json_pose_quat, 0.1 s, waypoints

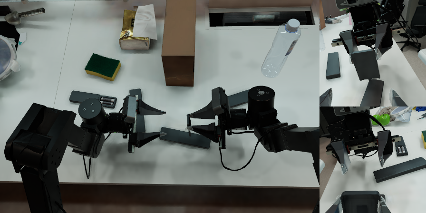R 312 -31 109, 1 99 -14, 97 -4 -24, 37. L 310 55 103, 0 -100 -1, -100 0 2, 56. Camera -1 4 864, 43 7 -90, 3 -100 -6
{"right": {"position": [0.312, -0.031, 0.109], "rotation": [0.515, -0.597, -0.461, -0.408], "gripper": 0.037}, "left": {"position": [0.310, 0.055, 0.103], "rotation": [0.502, 0.507, -0.495, 0.495], "gripper": 0.056}}

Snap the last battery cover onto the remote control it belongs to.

{"right": {"position": [0.311, -0.008, 0.124], "rotation": [0.501, -0.506, -0.495, -0.498], "gripper": 0.026}, "left": {"position": [0.309, 0.054, 0.103], "rotation": [0.503, 0.500, -0.501, 0.497]}}
